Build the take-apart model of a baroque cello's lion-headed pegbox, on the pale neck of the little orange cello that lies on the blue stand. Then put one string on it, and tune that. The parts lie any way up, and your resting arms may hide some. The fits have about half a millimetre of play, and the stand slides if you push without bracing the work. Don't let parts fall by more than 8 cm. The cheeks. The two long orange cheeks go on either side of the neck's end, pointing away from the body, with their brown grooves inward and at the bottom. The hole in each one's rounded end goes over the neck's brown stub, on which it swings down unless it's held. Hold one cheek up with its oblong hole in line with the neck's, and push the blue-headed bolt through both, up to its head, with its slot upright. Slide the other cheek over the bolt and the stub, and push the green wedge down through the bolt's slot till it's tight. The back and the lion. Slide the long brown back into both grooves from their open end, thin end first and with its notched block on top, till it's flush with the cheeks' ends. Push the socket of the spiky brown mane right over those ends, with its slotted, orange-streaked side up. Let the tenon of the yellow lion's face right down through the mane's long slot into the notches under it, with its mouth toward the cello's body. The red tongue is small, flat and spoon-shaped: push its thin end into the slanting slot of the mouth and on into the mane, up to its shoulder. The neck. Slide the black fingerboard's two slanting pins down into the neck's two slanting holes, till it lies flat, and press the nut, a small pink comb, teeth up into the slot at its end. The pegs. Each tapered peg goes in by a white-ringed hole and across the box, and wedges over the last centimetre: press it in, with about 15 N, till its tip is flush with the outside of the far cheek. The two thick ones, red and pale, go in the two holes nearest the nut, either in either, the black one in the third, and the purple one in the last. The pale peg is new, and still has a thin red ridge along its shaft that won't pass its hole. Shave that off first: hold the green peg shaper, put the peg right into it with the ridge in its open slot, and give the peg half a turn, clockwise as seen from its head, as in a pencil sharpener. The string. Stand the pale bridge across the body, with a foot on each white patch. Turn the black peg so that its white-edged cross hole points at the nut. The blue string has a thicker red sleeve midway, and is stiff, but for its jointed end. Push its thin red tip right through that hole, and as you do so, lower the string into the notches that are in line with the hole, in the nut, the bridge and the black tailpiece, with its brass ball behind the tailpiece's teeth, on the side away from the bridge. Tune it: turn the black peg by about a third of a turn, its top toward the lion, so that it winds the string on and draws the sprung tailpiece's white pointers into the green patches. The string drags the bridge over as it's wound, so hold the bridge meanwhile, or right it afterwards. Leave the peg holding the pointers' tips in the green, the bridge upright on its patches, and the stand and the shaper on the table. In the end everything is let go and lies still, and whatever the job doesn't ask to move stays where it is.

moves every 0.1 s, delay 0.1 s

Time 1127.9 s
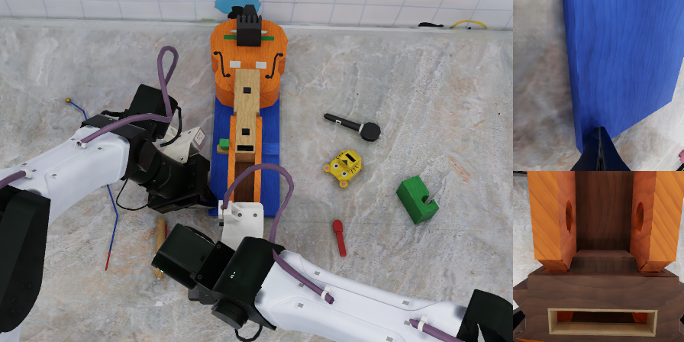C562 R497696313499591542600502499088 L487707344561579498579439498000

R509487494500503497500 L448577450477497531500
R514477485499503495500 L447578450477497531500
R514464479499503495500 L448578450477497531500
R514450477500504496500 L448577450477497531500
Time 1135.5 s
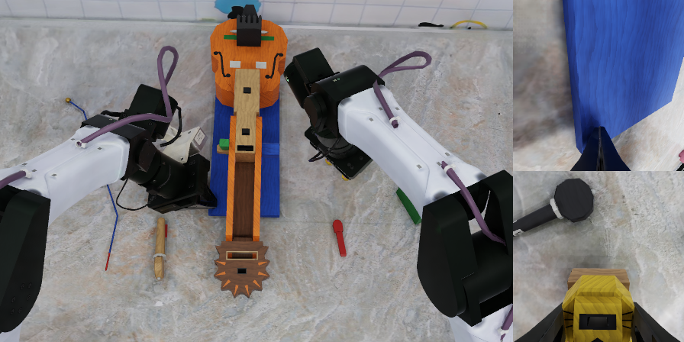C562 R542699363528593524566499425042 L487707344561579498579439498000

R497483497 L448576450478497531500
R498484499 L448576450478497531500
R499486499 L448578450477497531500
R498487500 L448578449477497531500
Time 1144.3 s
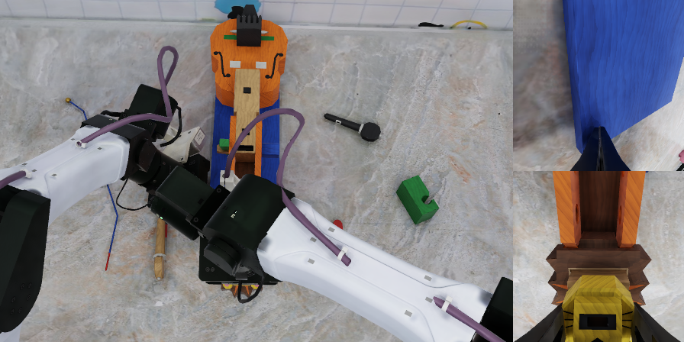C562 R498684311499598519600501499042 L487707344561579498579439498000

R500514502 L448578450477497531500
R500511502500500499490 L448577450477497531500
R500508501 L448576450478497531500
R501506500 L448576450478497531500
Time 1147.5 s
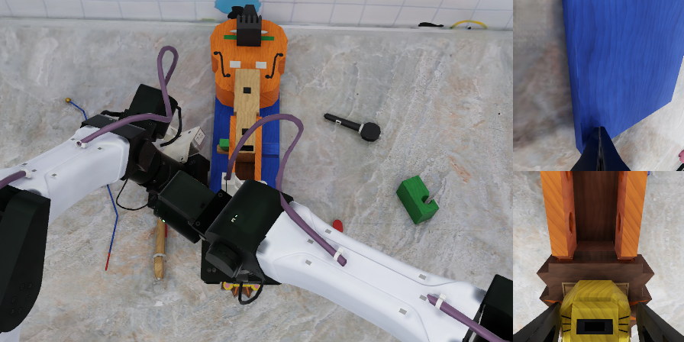C562 R498686312500598521600500499051 L487707344561579498579439498000

R512469485493498496500 L490476497499501501500
R518464483491496493500 L490469501501500500500
R531466495486493492500 L491472505503500500500
R543471507482490491500 L493476505504500499500
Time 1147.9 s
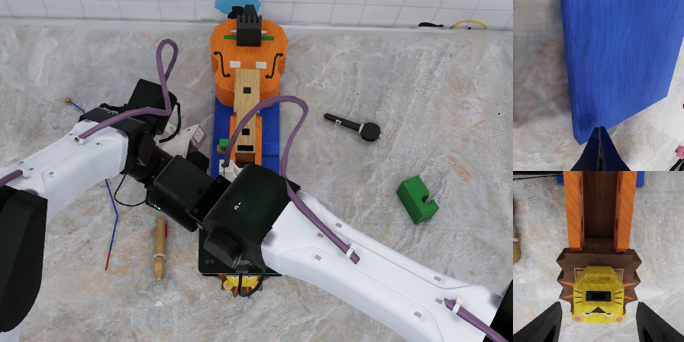C562 R498673312499598521600501503051 L486705344560580496580440500000

R552497522479491492500 L494479503505500499500
R555519530477491493500 L494480502505500499500
R551539525476491495500 L494480502504500499500
R543546522477491499500 L494481502504500499500
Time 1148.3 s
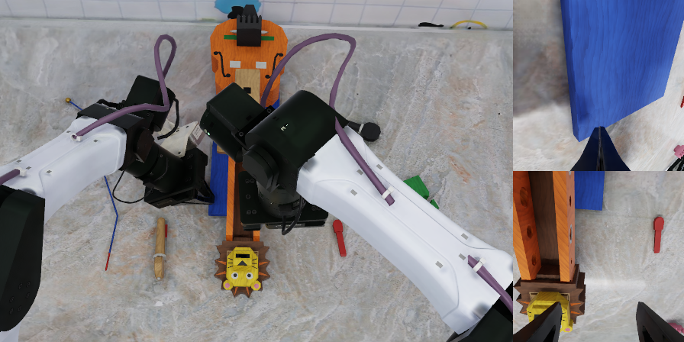C562 R515675327506599508600493506051 L486704345560580496580440499000

R539547516478492502484 L494481502504500499500
R537548513478493504484 L495482503504499499500
R531544511480495505491 L497489501
R527538509482496506500 L499497500
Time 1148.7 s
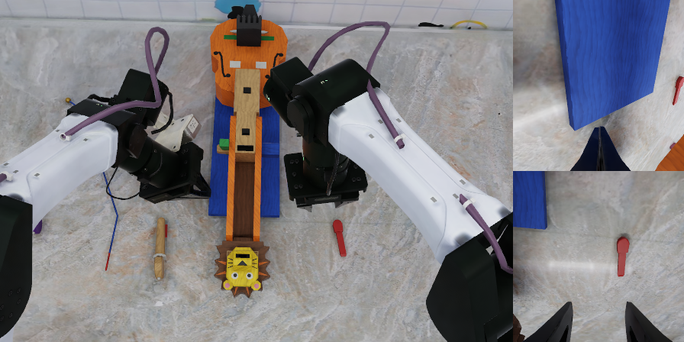C562 R531690337508599489599493511036 L485698346561579500579439497000

R519526505485498507500 L500504498
R512516504489500507500 L499505498
R503506501493501507500 L500505498
R498500496494501506500 L500505498
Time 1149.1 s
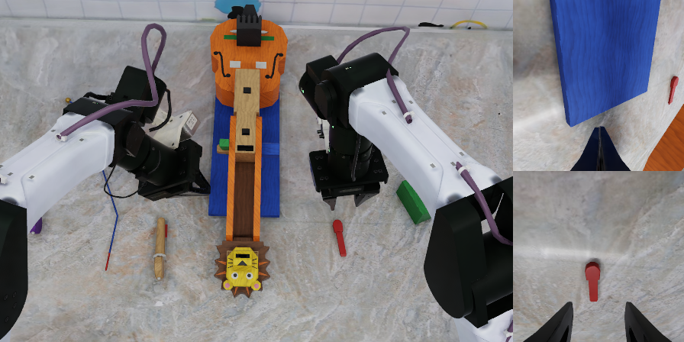C562 R537696340506598482599496512036 L485698346561579500579439497000

R495499493494501505500 L500505499
R495499492494501505500 L500505498
R496500491494501504500 L500505499
R496501489493502504500 L500505499
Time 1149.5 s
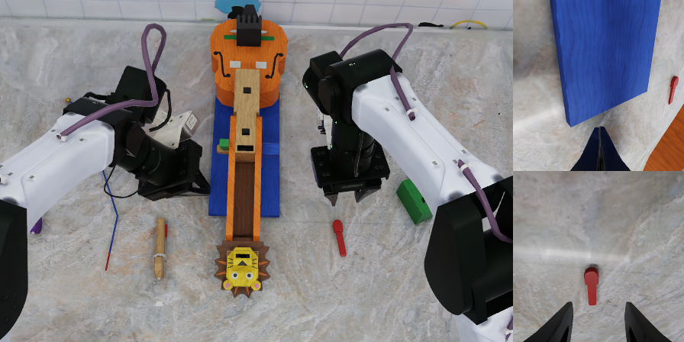C562 R536696341505598483599497513036 L485698346561579500579439497000

R497501490494502503500 L500504499
R499500491495501502500 L500504499
R501499494496501501500 L500504499
R502498496 L500504499
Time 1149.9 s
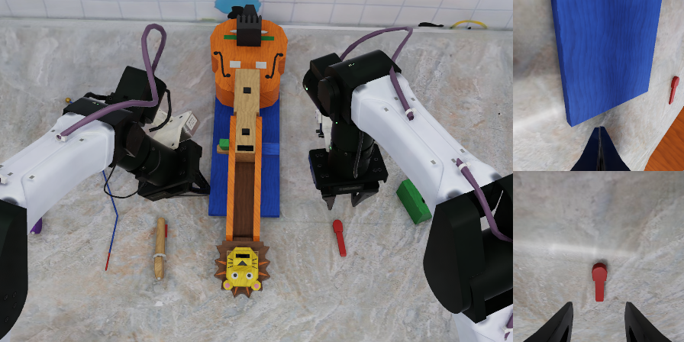C562 R536696339502598478599501511036 L485698346561579500579439497000

R502499498 L500504499
L500503499
L500502500
L500502500
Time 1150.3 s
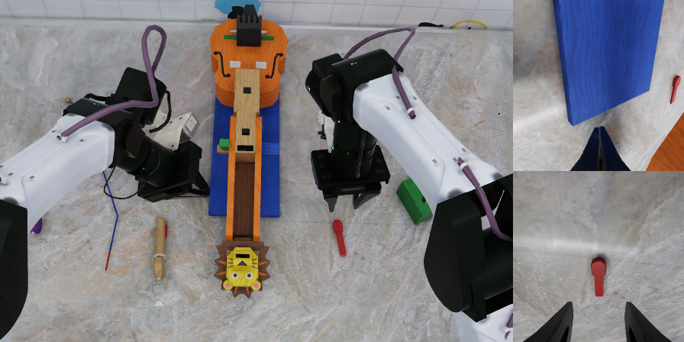C562 R536696338502597477599501511036 L485699345561579499579439497000

hold
hold
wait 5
R497511503504499501500
R493522505506499502500
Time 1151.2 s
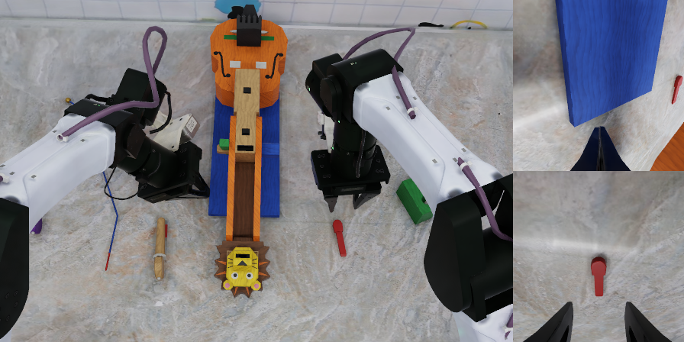C562 R536696338502597477599501511036 L485699345561579499579439498000

R494530501505499501500
R495528500506499502500
R496521502506500502500
R495514502506500502500
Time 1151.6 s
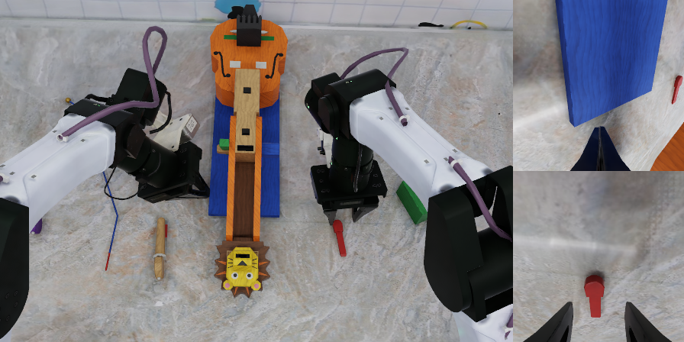C562 R537707335503597474599500511036 L485699345561579499579439498000

R495507503506500502500
R496506500505500501500
R496503500504500501500
R495499502505500501500
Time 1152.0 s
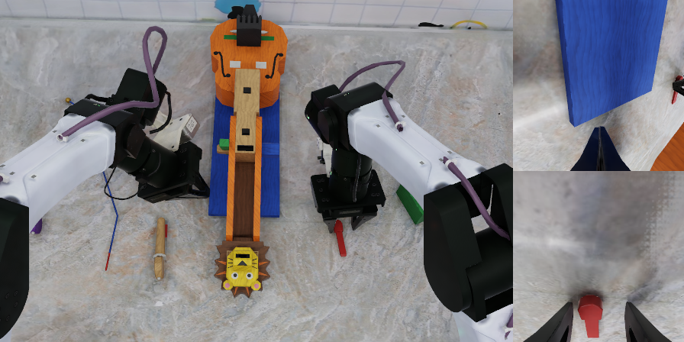C562 R537710335502597475599500511036 L485699345561579499579439498000

R495499502505499501500
R495499502505499501500
R495499502505500501500
R495499502505500501500
R495499502504500501500
R495499502503500501500
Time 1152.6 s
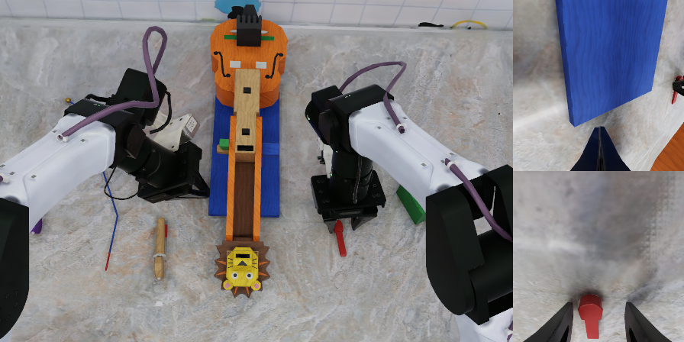C562 R537710335502597477599500512036 L485699345561579499579439498000

R496499502
R497499502
R498499501
hold
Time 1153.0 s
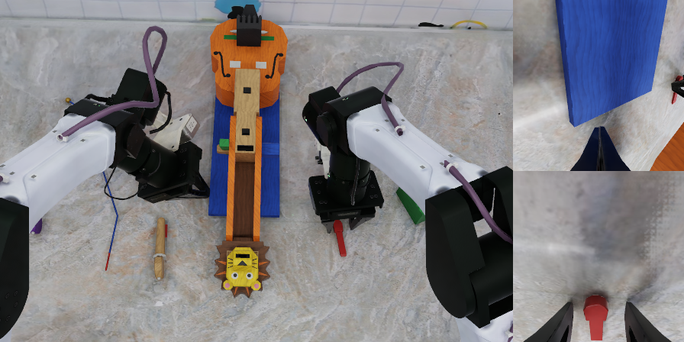C562 R536710335502598478599500512036 L485699345561579499579439498000

hold
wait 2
R501497501
R502496501
R502496501500501500464
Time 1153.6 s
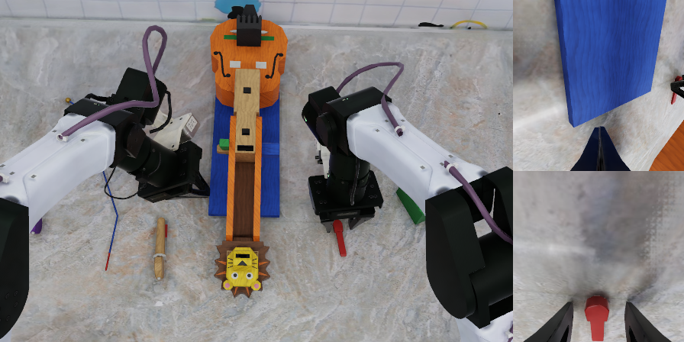C562 R536710335502598479599500512025 L485699345561579499579439497000

R502496502500501500464
R502496501499501500486
R502496500499500500486
R504483496498500499486
R506469492496500499490
R504462496498500499490
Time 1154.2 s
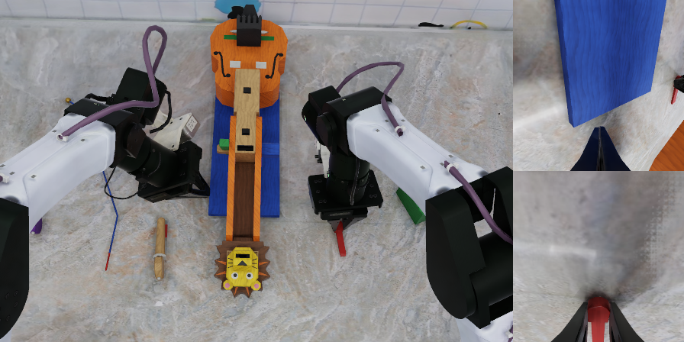C562 R536708336502598479599501511015 L485699345561579499579439497000

R503459499499500500490
R504468497
R506479493497500499490
R507488490496500499490
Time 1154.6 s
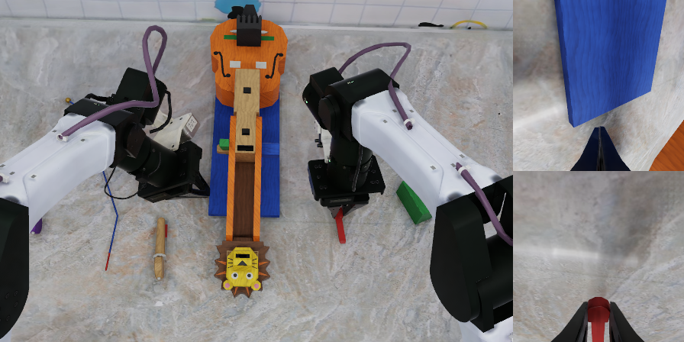C562 R535701338501598482599501512015 L485699345561579499579439497000

R506490491496500499490
R506490492496500499490
R506490492496500499490
R505490493497500499490
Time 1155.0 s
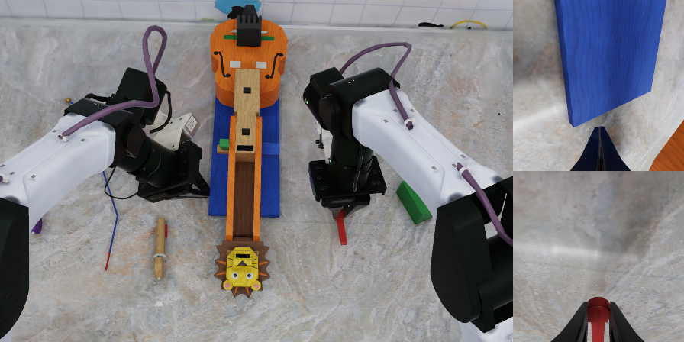C562 R536700336501598479599501511015 L485699345561579499579439497000

R503492496
R502494498
R501498500
hold
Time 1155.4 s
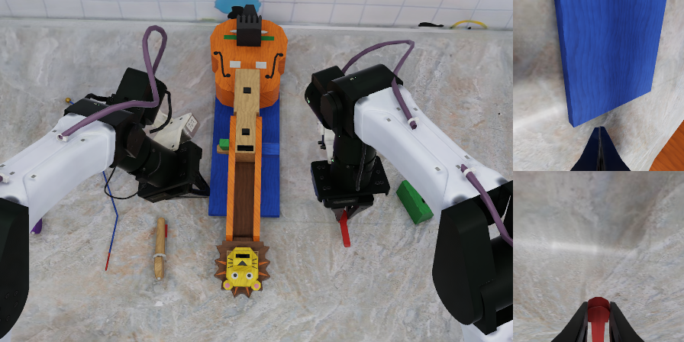C562 R536698335502598479599501511015 L485699345561579499579439497000

hold
hold
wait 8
R489492505511503500490 L498487495503501497500
R478483508522507500490 L495474491506502493500
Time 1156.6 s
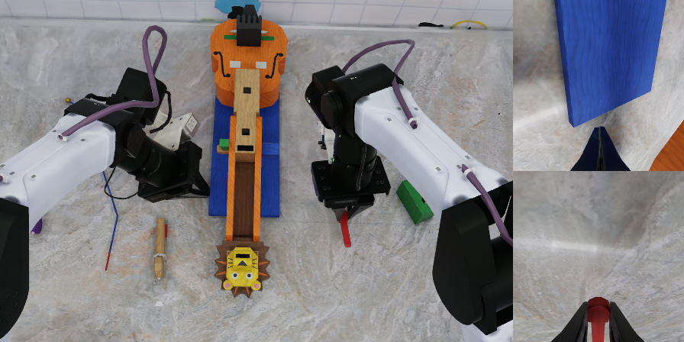C562 R536697336501598481599501510015 L485699345561579499579439498000

R466464504535509500490 L494454480513502487500
R456448499543510500490 L495433471520502481500
R453439497547511501490 L507425462528503476500
R455439499549513501490 L521427457533504473500
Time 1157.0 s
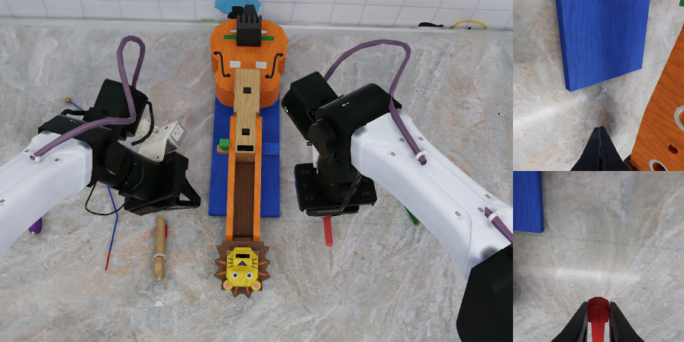C562 R524683331499599512600500509015 L481688336568573507573432492000

R459445501548514502490 L525447454528504475500
R460448502548515502490 L526461455522504478500
R460456502546513504490 L520469466517504483500
R462461501544512505490 L513473474514504487500
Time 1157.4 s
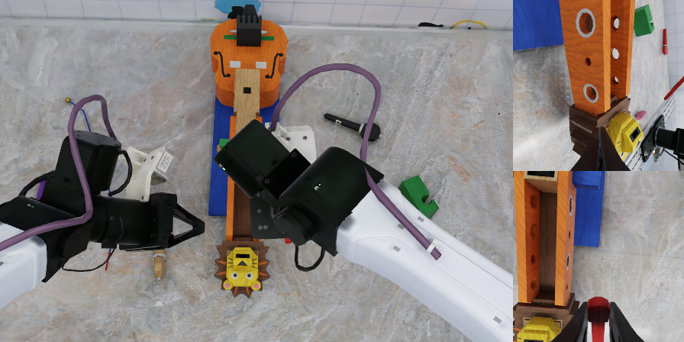C562 R509667325499586551600497506015 L486679320580557518560423477000

R468473500537511506490 L508477486511503490500
R473480501531509506490 L506483491508503493500
R482490502523508506490 L505488494506503495500
R488499502516506505490 L505490494505503496500
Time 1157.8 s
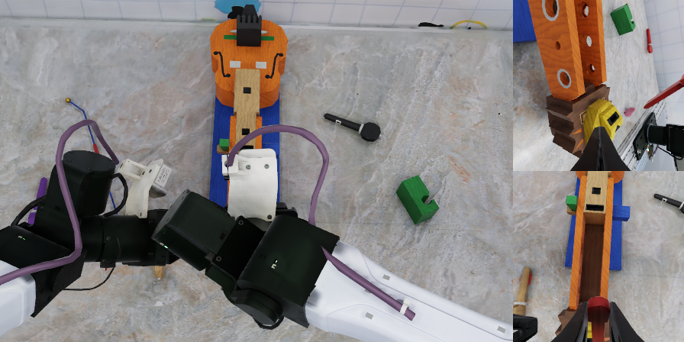C562 R499662321499571571600498504015 L487676318582553520557422473000

R493507501512506505490 L505490494505503496500
R494511499509505504490 L504490494505503496500
R495512497508504504490 L504490494505503496500
R496512496507503503490 L503491495505502496500
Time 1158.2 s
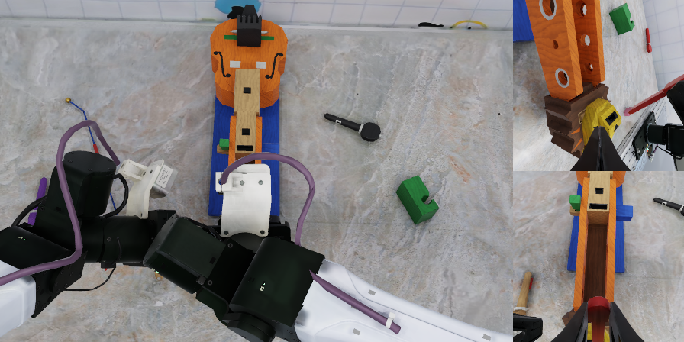C562 R499666320500569573600497502015 L487675317583552520556422472000

R497508499507503503490 L503492497504502497500
R496502502508503503490 L502495499503501498500
R496497504508503504490 L501498500
R496496504508503504490
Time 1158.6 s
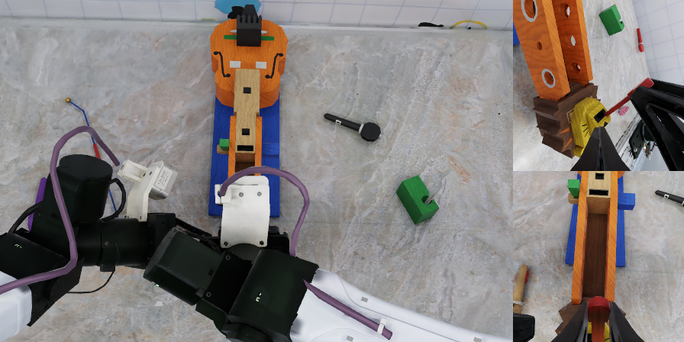C562 R499669319500569573600497502015 L488673316585549520553421468000

R497497503508503504490
R497497503507503503490
R497496502506503503490
R497494503505502503490
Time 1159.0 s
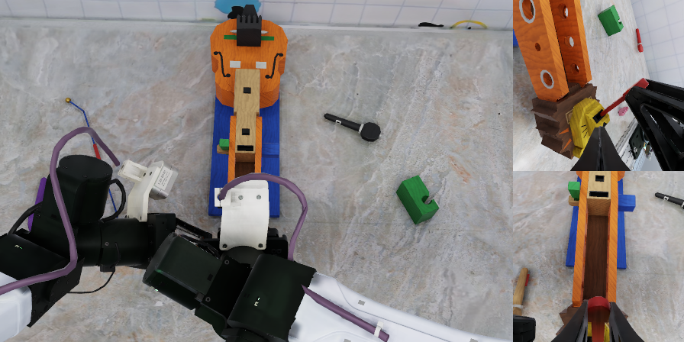C562 R498669319501566575600498501015 L488673316585549520553421468000

R499496502503502502490
R500499501
R501500500
hold
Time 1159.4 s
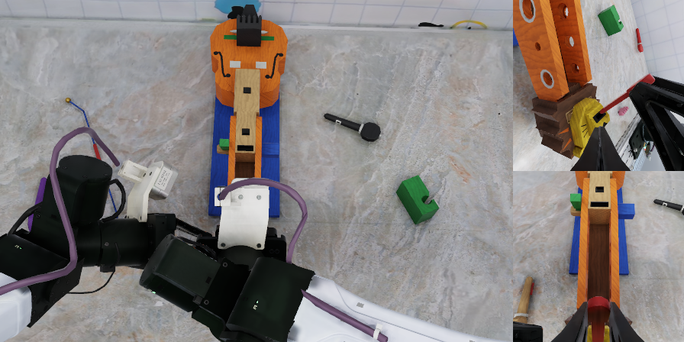C562 R498668320501564577600500499015 L488673316585549520553421468000

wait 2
R500502497501500499490
R500503494503500499490
R500502495
R500500498
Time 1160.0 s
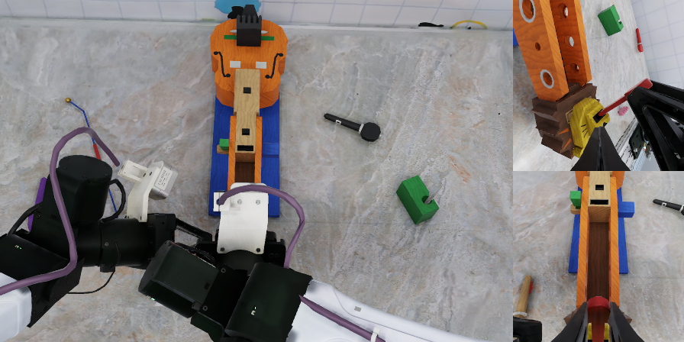C562 R498669318501563578600498500015 L488673316585549520553421468000

R500496501
R501497502
R501497501
R501498501
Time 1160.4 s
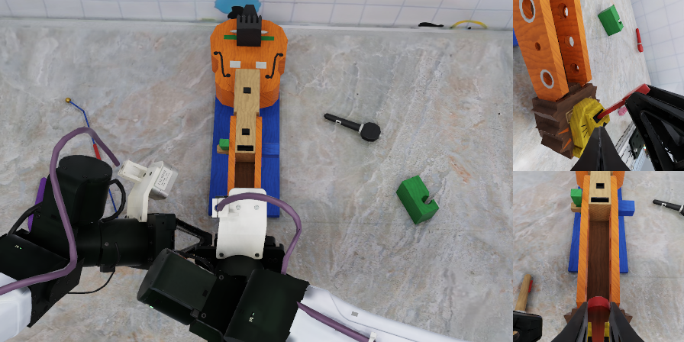C562 R498669318501562578600499499015 L488673316585549520553421468000

R501498501
hold
hold
hold
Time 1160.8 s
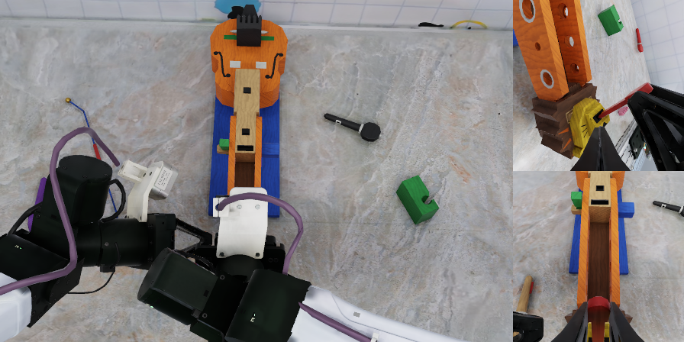C562 R498669318501562579600499499015 L488673316585549520553421468000

hold
R500501500
R500503499
R500503499
R500502499
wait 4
R499501499
R499502499
R499502499
R499502499
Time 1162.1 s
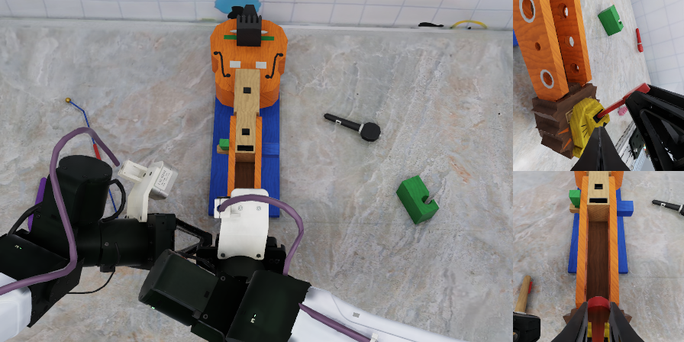C562 R498669318501562579600499499015 L488673316585549520553421468000

R499504498
R499507496
R500507497
R500505498
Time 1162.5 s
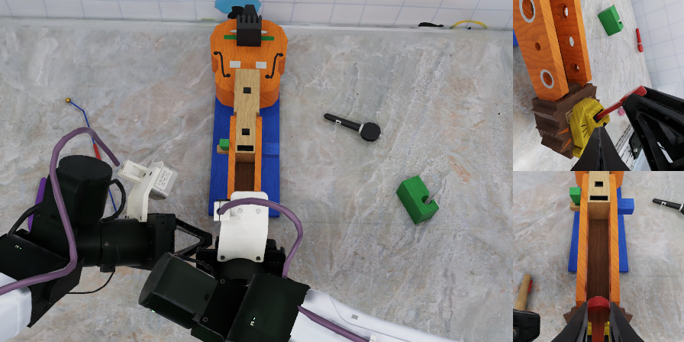C562 R498671317501562579600499499015 L488673316585549520553421468000

hold
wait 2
R500504499499500500490
R500506497
R499510495498500500490
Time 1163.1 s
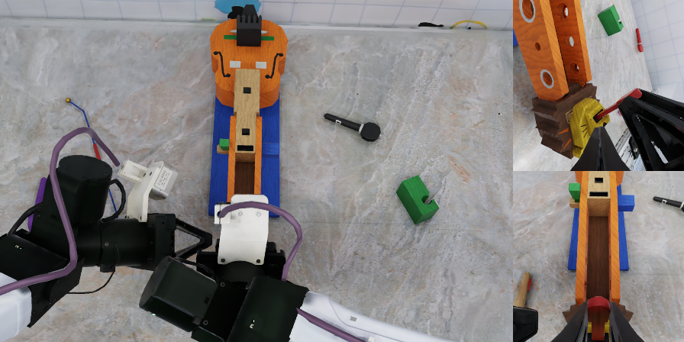C562 R498671317501562579600500499015 L488673316585549520553421468000

R499513494
R499516493
R499519492
R499519492
